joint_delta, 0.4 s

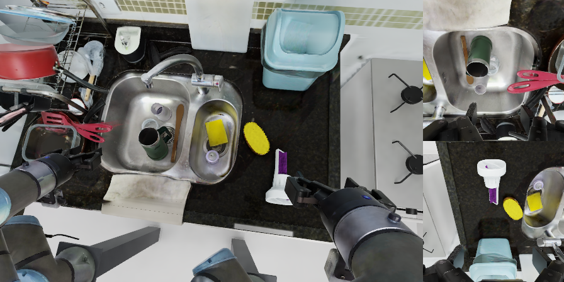R joints 44 -128 111 -95 -72 -40, 364 -368 427, 46 -1 -89, 3 100 0, 87. L joints 40 -125 139 -126 -66 -44, 389 216 245, 53 0 -85, 1 100 1, 60. Camera 303 -196 887, 23 9 -97, 13 -99 -6

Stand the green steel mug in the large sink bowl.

R500500500500500500501 L499426497576500493501
